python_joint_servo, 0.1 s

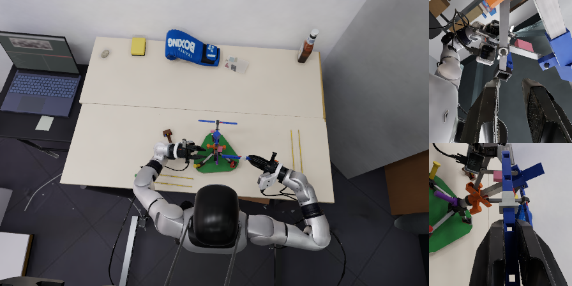R joints 12 -80 -20 -26 25 -32 36, 236 -116 229, 45 87 -21, 49 -4 87, 10. L joints -51 50 -67 30 93 65 83, 257 60 191, -12 -96 24, 84 3 54, 20. Camera -13 14 1079, 33 1 -94, 6 -100 1
right.servo_j([0.211, -1.390, -0.357, -0.446, 0.439, -0.563, 0.621])
right.gripper.move(0.010)
left.servo_j([-0.898, 0.872, -1.170, 0.519, 1.619, 1.139, 1.447])
left.gripper.move(0.020)

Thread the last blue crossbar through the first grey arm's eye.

right.servo_j([0.225, -1.393, -0.345, -0.455, 0.396, -0.547, 0.618])
right.gripper.move(0.000)
left.servo_j([-0.913, 0.858, -1.186, 0.513, 1.656, 1.152, 1.419])
